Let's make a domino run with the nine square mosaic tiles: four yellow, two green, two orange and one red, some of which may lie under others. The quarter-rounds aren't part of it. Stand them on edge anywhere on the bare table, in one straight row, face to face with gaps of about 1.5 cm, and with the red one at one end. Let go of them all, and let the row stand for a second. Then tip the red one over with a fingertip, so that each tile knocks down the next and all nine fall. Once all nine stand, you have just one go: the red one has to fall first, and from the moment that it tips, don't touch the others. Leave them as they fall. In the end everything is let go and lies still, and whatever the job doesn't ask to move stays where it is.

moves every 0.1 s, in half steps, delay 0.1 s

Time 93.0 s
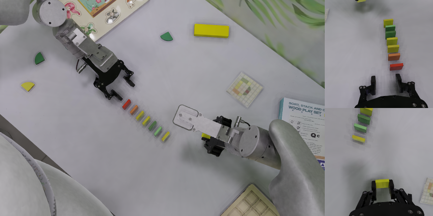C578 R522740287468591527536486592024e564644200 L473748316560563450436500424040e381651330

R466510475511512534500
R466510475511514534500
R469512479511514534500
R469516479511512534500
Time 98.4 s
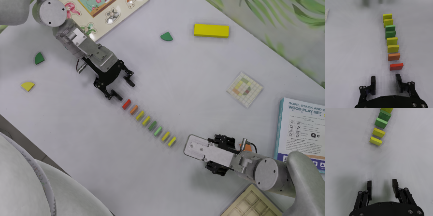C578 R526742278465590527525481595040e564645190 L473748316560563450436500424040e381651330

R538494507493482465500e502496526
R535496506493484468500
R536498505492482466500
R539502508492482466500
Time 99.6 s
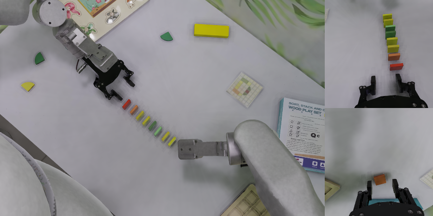C578 R544743280514598512490489599040e564641207 L473748316560563450436500424040e381651330

R508510501494490482500
R506508501495492486500
R504508502494490479500
R506512501493486470500
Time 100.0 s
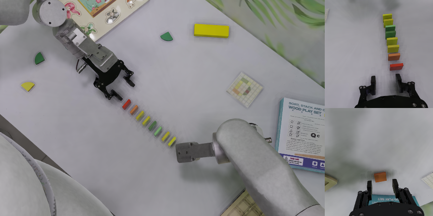C578 R546745280526596510483494598040e563641212 L473748316560563450436500424040e381651330

R498510501494488479500
R496504501497496492500e493486530
R501500502e498484517
R504498505
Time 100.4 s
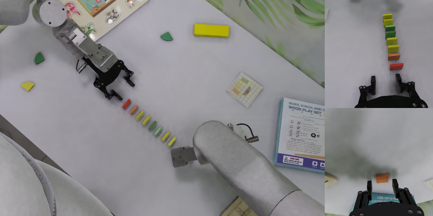C578 R546746280536593509478499598040e561640219 L473748316560563450436500424040e381651330

hold
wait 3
R500506497
R500512497498498501500
R500516497
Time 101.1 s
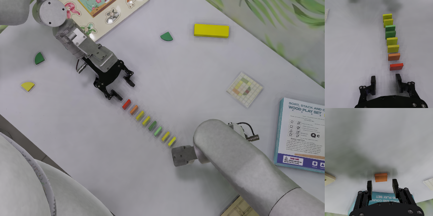C578 R547747280537593509477499597040e561640220 L473748316560563450436500424040e381651330

R499516498
R499514498e495496516
R500510500e495492516
R505502504
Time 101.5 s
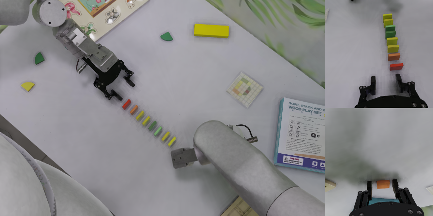C578 R546750279536593508477500597040e561640222 L473748316560563450436500424040e381651330

R502502503
R501504502
R500506500
R499506498
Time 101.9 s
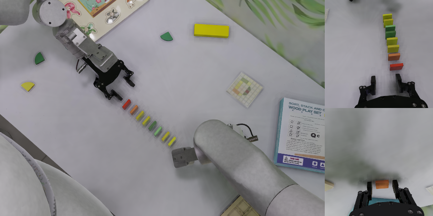C578 R547750280536593509477500597040e560640222 L473748316560563450436500424040e381651330

R500500500
hold
R500498500
hold
R500498500500500500494
R500500500500500500494
R500500500500500500488
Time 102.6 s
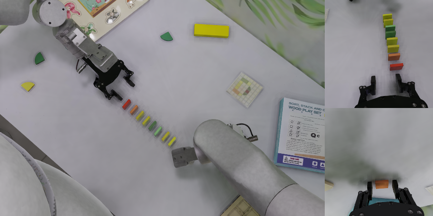C578 R547750280536593509477500597036e560640223 L473748316560563450436500424040e381651330

R500500500500500500488
R500500500500500500488
R500500500500500500488
R500500500500500500488
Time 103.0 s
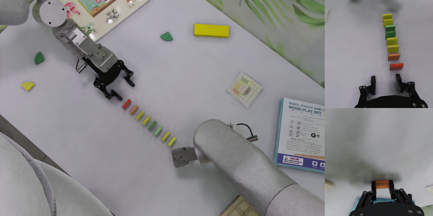C578 R547750280536593509477500597024e560640223 L473748316560563450436500424040e381651330

R500500500500500500488
R500500500500500500494
R500500500500500500494
R500496500500500500494
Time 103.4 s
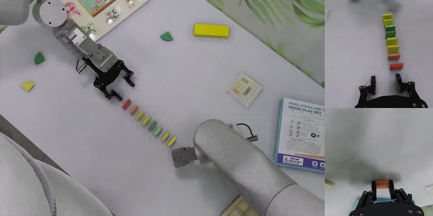C578 R547750280536593509477500597024e560640222 L473748316560563450436500424040e381651330

R500494500500500500504
R496480498504508515500
R490470497507514530500
R490464500511518534500
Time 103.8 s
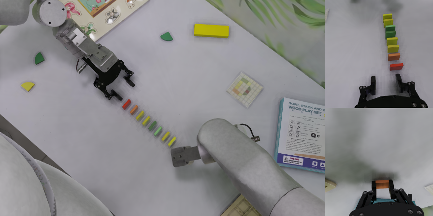C578 R545748280529595509480497598024e562639219 L473748316560563450436500424040e381651330

R484470495509518536500
R476476495509518536500
R472482493509518536500
R467490490509518536500
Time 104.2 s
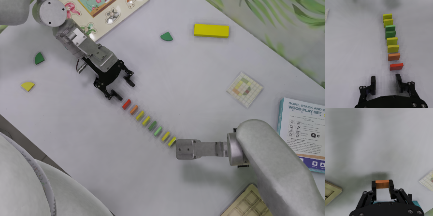C578 R540742279505599513494487599024e565638206 L473748316560563450436500424040e381651330

R467494490508518534500
R466498488508518534500
R466498491509518536500
R464502489508518537500
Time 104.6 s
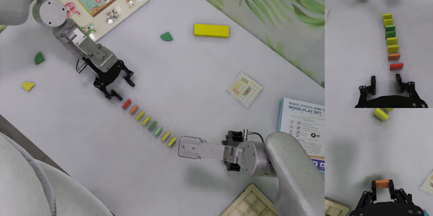C578 R531740278478595522512481597024e565640195 L473748316560563450436500424040e381651330

R467504490507518535500
R467508490507518535500
R468508491507518535500
R468510491507518535500
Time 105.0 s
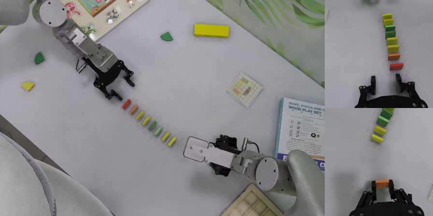C578 R524740277460587530527480594024e564643189 L473748316560563450436500424040e381651330

R467512493508518534500
R467514493507518535500
R465516494507516535500
R469518496507516532500
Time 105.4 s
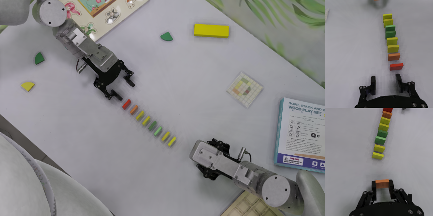C578 R516741277443572541543484589024e563647185 L473748316560563450436500424040e381651330

R472518496503514528500
R478516497502510523500
R483512500504510522500
R486512501503510520500e489530496
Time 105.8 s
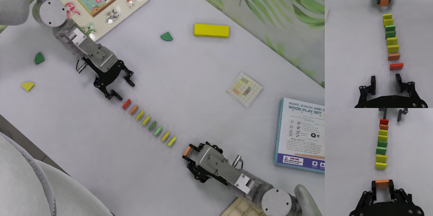C578 R511743277434556550554490583024e561653184 L473748316560563450436500424040e381651330

R486512501504510519500
R487510500502508516500
R490510500504510522500
R491508504507514530500
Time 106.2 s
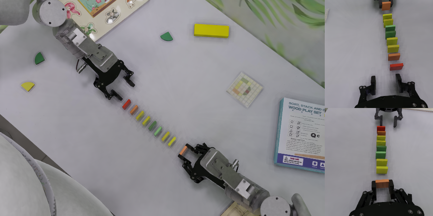C578 R509744278431546555560495580024e559657184 L473748316560563450436500424040e381651330

R493514498503508520500
R494510495499502506500
hold
hold
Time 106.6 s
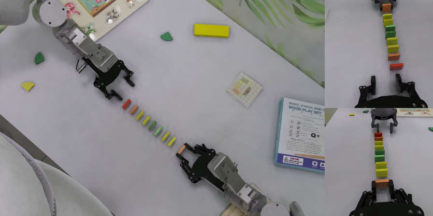C578 R508745278429537560564500577024e558661185 L473748316560563450436500424040e381651330

hold
hold
R498506504
R493508508
R492508509
